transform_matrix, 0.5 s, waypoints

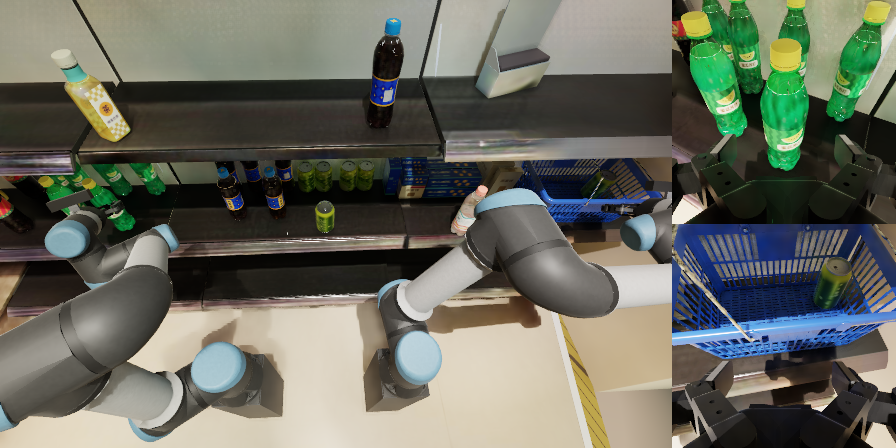R 363 -906 220, 64 -17 -75, -19 -98 6, 85. L 435 650 191, 74 36 -57, 44 -90 1, 85. Camera -168 -19 960, 57 -4 -82, -5 -100 2
right matrix: 0.746 -0.189 0.639 0.363 -0.105 -0.980 -0.168 -0.906 0.658 0.058 -0.751 0.220; gripper: 0.085
left matrix: 0.509 0.443 0.738 0.435 0.258 -0.896 0.360 0.650 0.821 0.007 -0.571 0.191; gripper: 0.085

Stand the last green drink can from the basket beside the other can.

right matrix: 0.577 -0.357 0.734 0.526 -0.219 -0.934 -0.282 -1.058 0.787 0.002 -0.617 0.163
left matrix: 0.509 0.443 0.738 0.435 0.259 -0.897 0.359 0.650 0.821 0.008 -0.571 0.191
